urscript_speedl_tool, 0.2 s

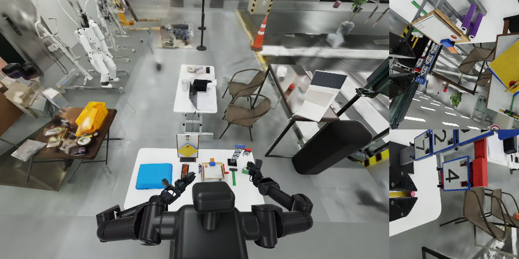R 502 1228 601, 11 58 81, 99 0 -14, 8. L 12 1104 440, 69 25 68, -7 -91 41, 25. Camera 1420, 1 79 62, 100 -2 0

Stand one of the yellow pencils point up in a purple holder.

speedl(in_tool([0.053, -0.044, -0.083, 0.04, -0.08, 0.22]), a=5) # right
rq_move(255) # right
speedl(in_tool([0.000, 0.000, 0.000, 0.00, 0.00, 0.00]), a=5) # left
rq_move(191) # left
